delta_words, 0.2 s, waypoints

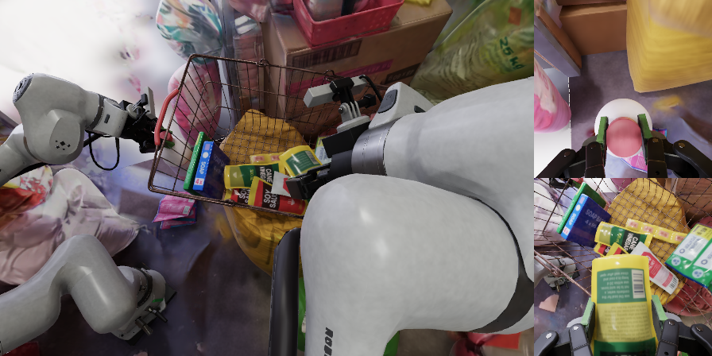R 72 441 208, -35 88 33, 87 17 46, 62. L -284 727 464, 57 81 17, 27 1 -96, 37. Camera 1122, 0 91 42, 100 0 0

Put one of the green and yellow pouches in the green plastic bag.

R right 10 down 9 near 55 tipaway 3 ccw 3 tipright 2 close 39 L right 21 down 33 away 26 cw 4 close 37
